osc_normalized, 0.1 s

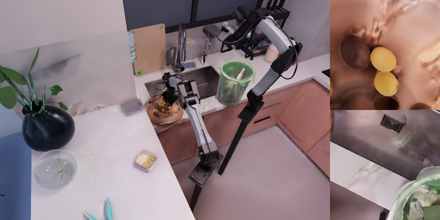R 274 -290 317, 47 1 -88, 0 -100 0, 98. L 467 -15 -78, 11 -5 -99, -99 -1 -11, 33. Camera -139 727 969, 43 -49 -76, -75 -66 0

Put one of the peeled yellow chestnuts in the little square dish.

[0.000, 0.000, 0.000, 0.000, 0.000, 0.000, -1.00, 0.001, -0.001, 0.002, 0.000, 0.000, 0.000, 0.34]
